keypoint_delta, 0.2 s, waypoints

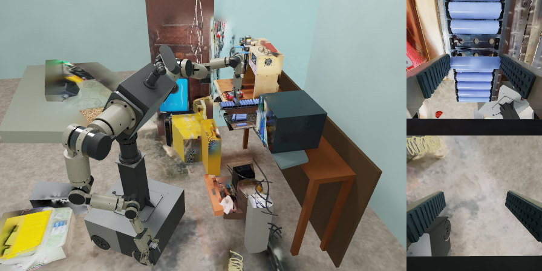R -244 1364 874, 27 95 -13, -38 -2 -92, 76. L 241 1034 1946, 0 100 0, 17 0 -98, 65. Base. Head 52 58. Camera 1127, 0 57 82, 100 0 0

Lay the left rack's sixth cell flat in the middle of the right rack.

R500500500 L508490486508500511509499492 B500500501
